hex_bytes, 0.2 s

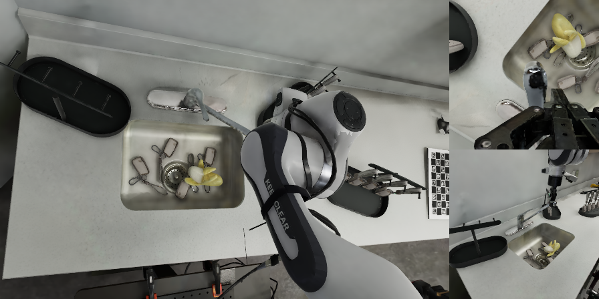R 332 679 149, -2 100 4, -77 1 -64, 0. Camera 1018, 35 92 17, 93 -36 0

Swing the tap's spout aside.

7DE66D8057F67FE801FFE
